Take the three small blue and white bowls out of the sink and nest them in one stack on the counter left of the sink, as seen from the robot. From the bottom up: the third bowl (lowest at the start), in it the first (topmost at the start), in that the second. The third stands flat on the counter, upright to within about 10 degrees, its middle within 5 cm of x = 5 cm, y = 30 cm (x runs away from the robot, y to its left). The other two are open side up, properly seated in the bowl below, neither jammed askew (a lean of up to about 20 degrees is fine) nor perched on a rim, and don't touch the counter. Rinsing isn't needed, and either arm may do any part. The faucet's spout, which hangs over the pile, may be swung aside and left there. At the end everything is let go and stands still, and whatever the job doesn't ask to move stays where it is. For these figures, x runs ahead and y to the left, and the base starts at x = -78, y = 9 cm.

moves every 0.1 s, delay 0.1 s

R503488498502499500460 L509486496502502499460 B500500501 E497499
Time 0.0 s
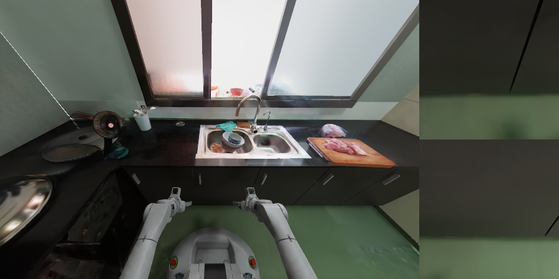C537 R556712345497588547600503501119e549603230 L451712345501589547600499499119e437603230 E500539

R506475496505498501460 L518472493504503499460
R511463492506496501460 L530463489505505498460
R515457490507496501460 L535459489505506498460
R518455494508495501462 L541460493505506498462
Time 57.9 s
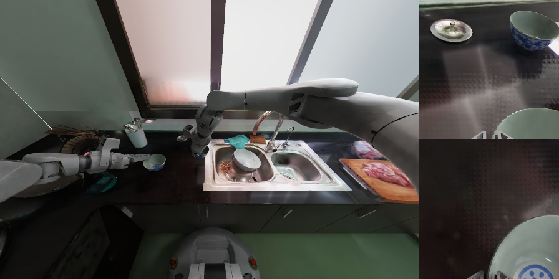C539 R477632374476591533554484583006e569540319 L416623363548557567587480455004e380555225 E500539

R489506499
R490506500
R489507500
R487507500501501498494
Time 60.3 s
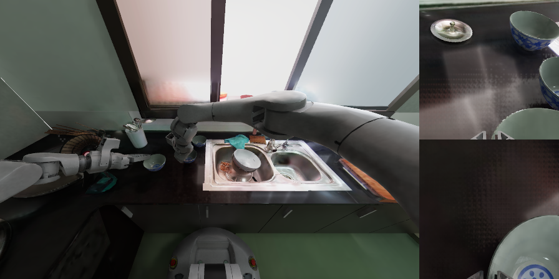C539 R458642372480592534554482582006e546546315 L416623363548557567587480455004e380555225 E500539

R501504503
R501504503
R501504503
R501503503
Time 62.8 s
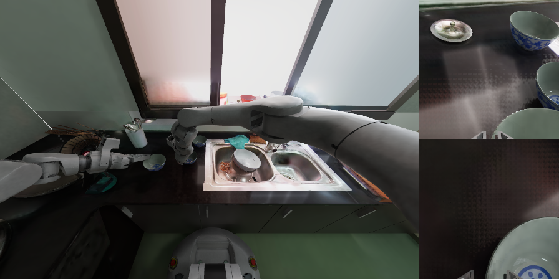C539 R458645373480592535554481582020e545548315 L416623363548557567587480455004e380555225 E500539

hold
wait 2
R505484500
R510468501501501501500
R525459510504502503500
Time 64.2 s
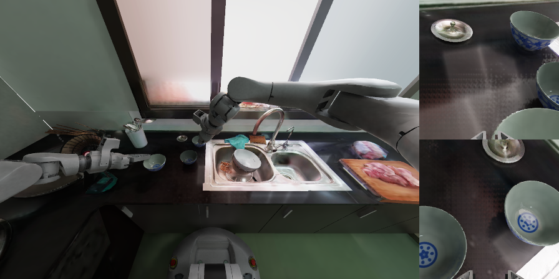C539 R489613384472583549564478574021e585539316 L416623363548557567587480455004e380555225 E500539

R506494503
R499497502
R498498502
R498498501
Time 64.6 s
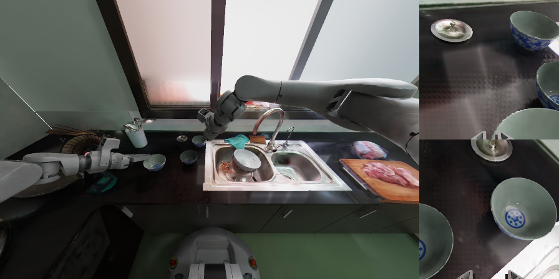C539 R493611385472582550565478573021e589539314 L416623363548557567587480455004e380555225 E500539

R498498501
R499498501
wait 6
R498502504 L504500503500500499497
R496505509500499500500 L508500505
R495507510 L511500507500499499497
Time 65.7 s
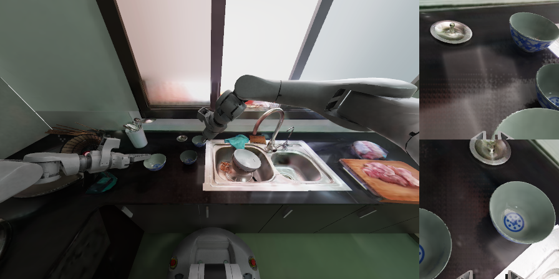C539 R491610388471581551565478573021e588538315 L417623364548557567587480455004e380556225 E500539

R496510509499499499500 L512500507
R497511508 L513500507
R498513507498499498500 L512501507501500499497
R498514506498498498500 L512500507
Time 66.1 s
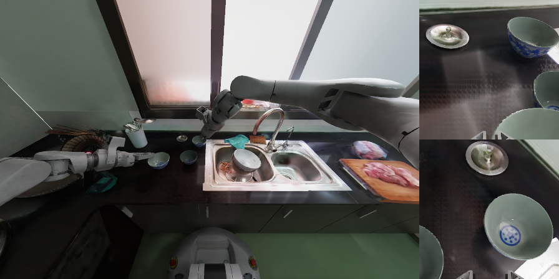C539 R489611392470581550565478573021e585539316 L420623367548556568587479456004e380557227 E500539

R498513507 L512499507
R498512507 L513498508501499500497
R498513507498499498500 L513500507
R498513507 L513501506
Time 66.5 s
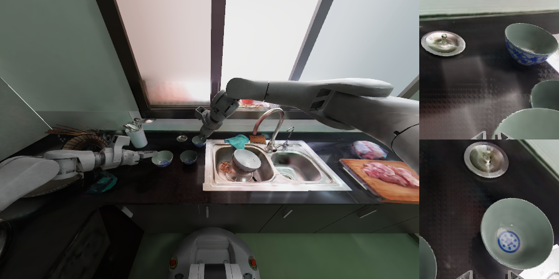C539 R487614397470582549563479574021e581539317 L425623370547555569588480456004e381558229 E500539

R499512508499498499500 L512500507500500499497
R498511508 L512499507
R498511509 L512500507500499499497
R496511508499499499500 L512500507
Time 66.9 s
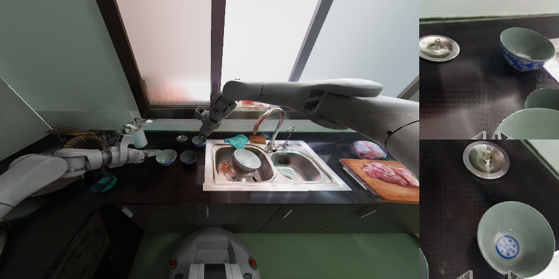C539 R486616401470582548562479576021e578539318 L429623373547555569588479457004e381560232 E500539

R496511508 L512500507
R496510509 L512500507501500500497
R497510509499499499500 L512500507e503510505
R497510509 L513499507501499499497
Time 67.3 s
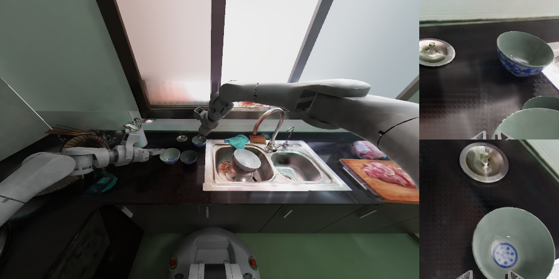C539 R484619405469583547561479576021e573540318 L433623376547554570588479457004e381561234 E500539

R496509510499499499500 L512499508
R496509510 L513500507
R496508510500498499500 L512500507
R496508510 L512500507
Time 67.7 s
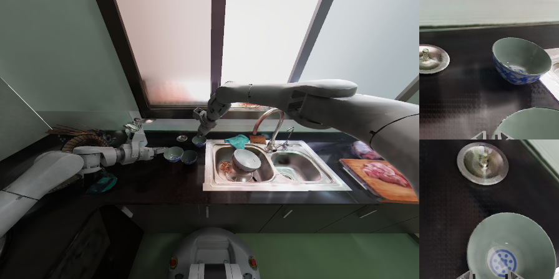C539 R482622410469583546559480578021e568540319 L438623379546553571588479458004e383565237 E500539

R496508510e483506500 L512500507501499499497
R496509509499499499500 L512500507
R495513505 L513501507
R495514505499499498500 L513501508
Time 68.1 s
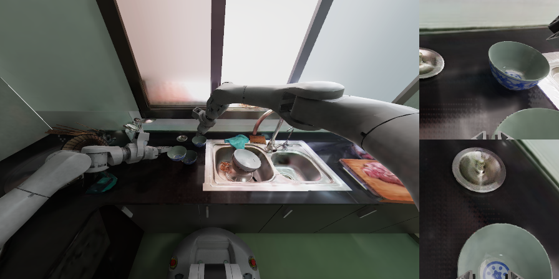C539 R481623414468583545559480578021e563541319 L442624381546553571589479459004e384567239 E500539

R493515504 L512502508
R492515501499498499500 L511503507
R492516500 L510504507
R493516499 L510506507
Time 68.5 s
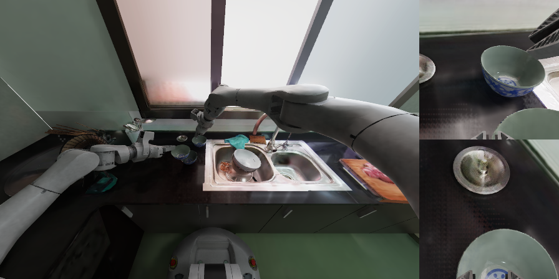C539 R478627416468584544557480580021e556543318 L446625384546552572588479458004e385569243 E500539

R492516496499499499500 L509507507
R493517495 L508507507
R494516496499498499500 L508506507
R497513496 L505503505
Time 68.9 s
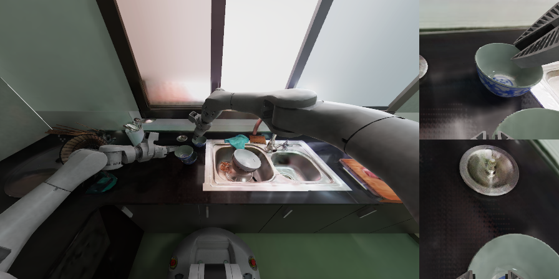C539 R475631416468584543556480580021e552545317 L450628387546553571588478458004e386571246 E500539

R498512497 L504503505
R498513497 L505506505
R498513497 L505506504
R498513497 L504505504
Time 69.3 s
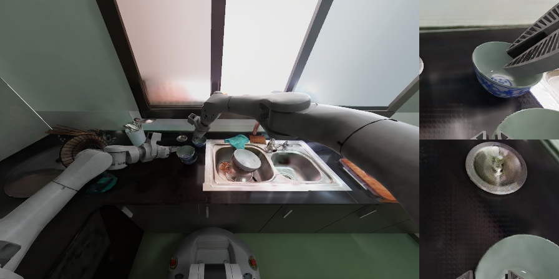C539 R473634416468584543555480581021e549547316 L452629388546553571588478458004e387573248 E500539

R499513497 L503506503
R499512497 L503506503
R500511498 L502505503
R500511498 L502505502
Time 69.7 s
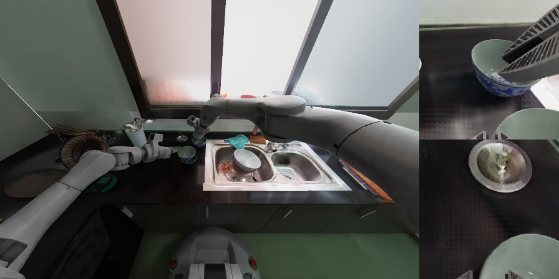C539 R472637416468584543555480581021e547549315 L453631389546553571588479459004e388574249 E500539

R500510498 L502505502
R500510497 L502505501
R500509498 L502504501
R501509498 L503504500
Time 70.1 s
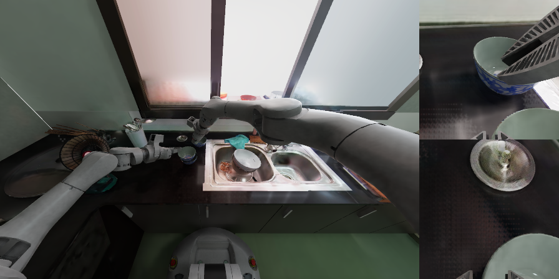C539 R472639416468584543555480581021e546550314 L453633390546553572589479459004e388574249 E500539

R501509498 L503504500
R501508498 L502503500
R501507498 L502503500
R501507498 L502503500
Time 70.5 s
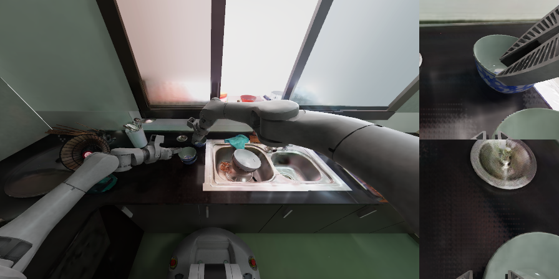C539 R471640416468584543555480581021e544551314 L454634390546553572589479459004e389575250 E500539

R501508498 L502503500
R501508498 L502503500
R501508497 L502504500
R502507498 L502504499
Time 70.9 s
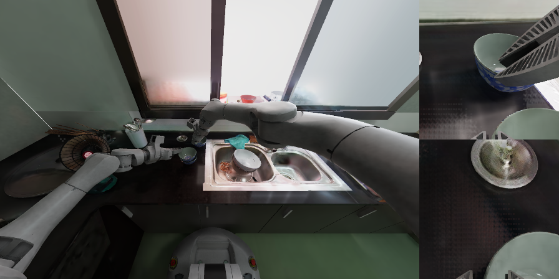C539 R471641416468584543555480581021e543551313 L454635390546552572589479459004e389575250 E500539

R502507498 L502503499
R502507498 L502504499
R501508498 L502505499
R501508498 L501505499
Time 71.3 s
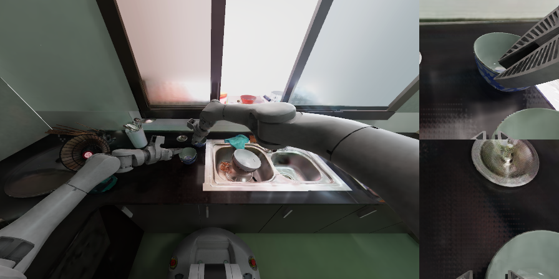C539 R471642416468584543555480581021e543552313 L454636390546552572589479459004e389575250 E500539

R501507498 L501504499
R501506498 L502503499
R501505498 L502503499
R501505497 L501503499
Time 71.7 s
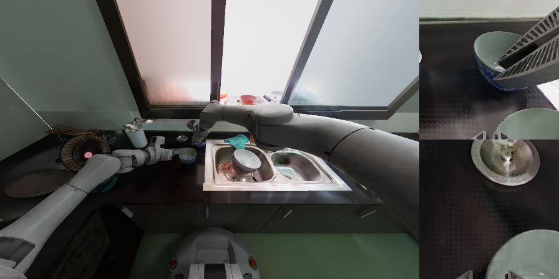C539 R471643416468584543555480581021e542553312 L454636390546552572589479459004e389576250 E500539

R502505498 L501503499
R502504498 L501503499
R502503499 L500503499
R501502499 L500502499
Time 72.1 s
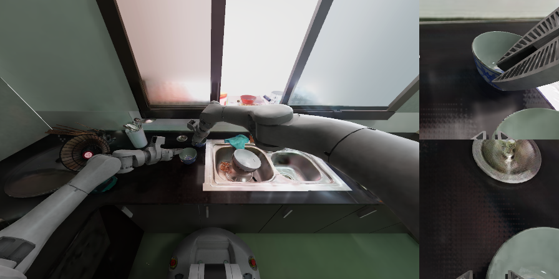C539 R472644416468585543555480581021e542553312 L454636390546552572588479458004e389576250 E500539

L499502499
L499502499
hold
hold
R500500500500500500478 L500501499500500500524
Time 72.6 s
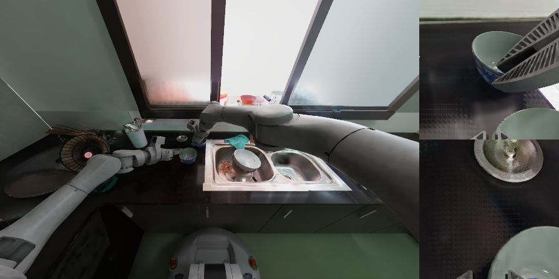C539 R471644415468585542555480581021e542553312 L454636390546552572588479458004e389576250 E500539

R500500500500500500478 L500501499500500500525
R500500500500500500495 L500500500500500500519
hold
hold
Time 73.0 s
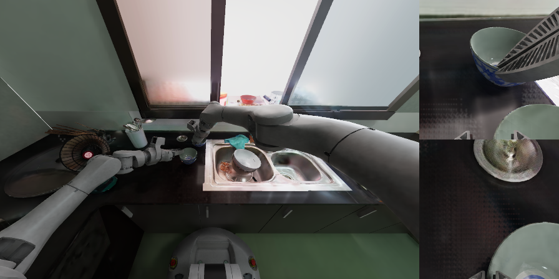C539 R472644415468585542555480581004e542553312 L454637390546552572588479459027e389576250 E500539

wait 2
L499494498
L497489496
L493486495
L493486494
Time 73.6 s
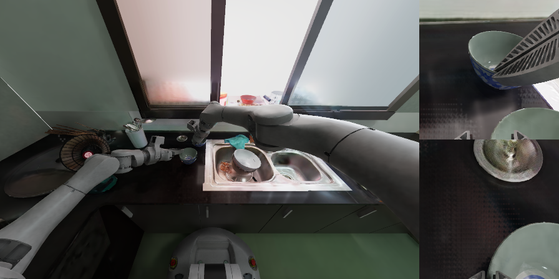C539 R472644415468585542555480581004e542553312 L454635389546552572588479458027e389575249 E500539

L494487493
L495490495
L493492494
L490491493499500500500
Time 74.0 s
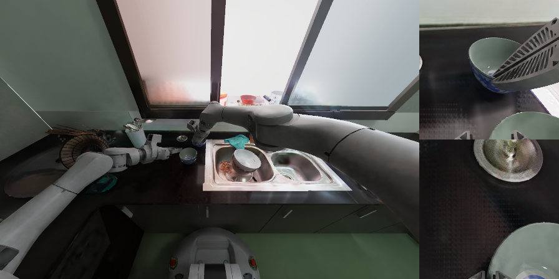C539 R472644415468585542555480581004e542553312 L452630387546552572588479458027e387572246 E500539

L490491492498500501500
L491490491
L491490492499500501500
L491492491498501500500
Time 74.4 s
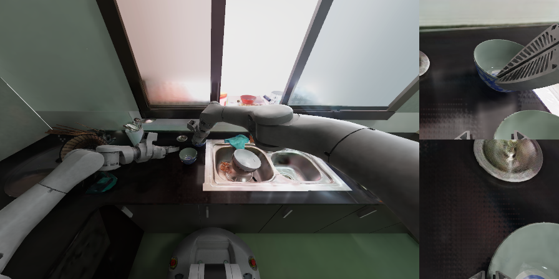C539 R472644415468585542555480581004e542553312 L448626383546554571589479459027e385569243 E500539

L491491491
L491491492499500501500
R498485495 L481481482497501502500
R497470489 L470470473496501502500
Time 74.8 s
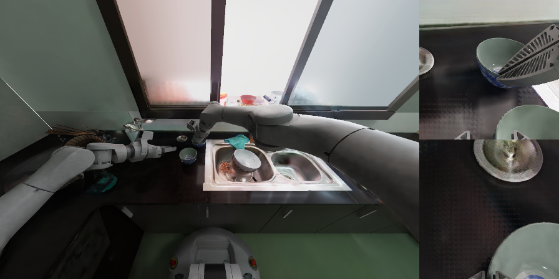C539 R471644414468585542555480581004e545551313 L443620380546556569588479459027e383564240 E500539

R493459477 L467470467495501503500
R490459467 L469475464493502502500
R492471472e519495504 L480485475495502501500
R497483485e508501501 L491495487497501501500
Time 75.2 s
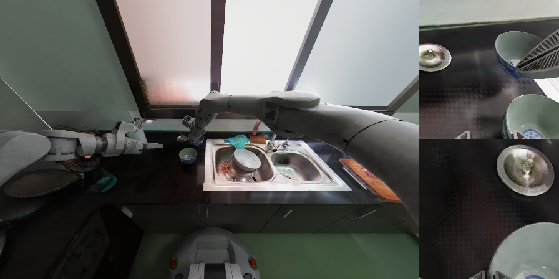C539 R467629403468584543555480581004e554546317 L430608368545561565588479458027e380556233 E500539

R500493488 L495496493
R497492488 L495493494
R495490488 L495493494
R495490488 L494494494499500501500e497486496
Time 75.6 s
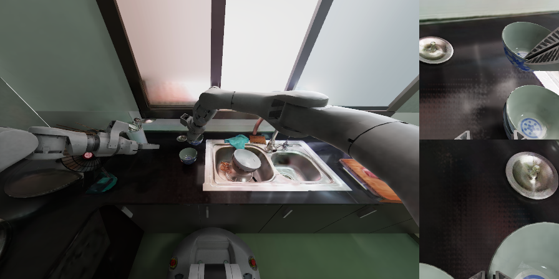C539 R467626400468585543555480581004e556546317 L429607366545562564588479458027e379554231 E500539

R495491489 L494495495e497484497
R496491490 L496498498
R495491489 L499498500
R496493490 L500496501
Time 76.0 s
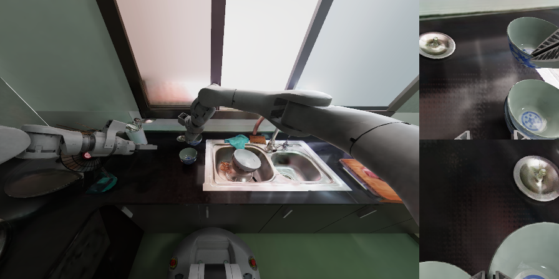C539 R465623395468585543555480581004e557545318 L427606364545563563589479459027e379551230 E500539

R496494490 L499496501
R496494489e503493502 L499496502e499492500
R495495488e504493502 L499496502e499491500
R495492492
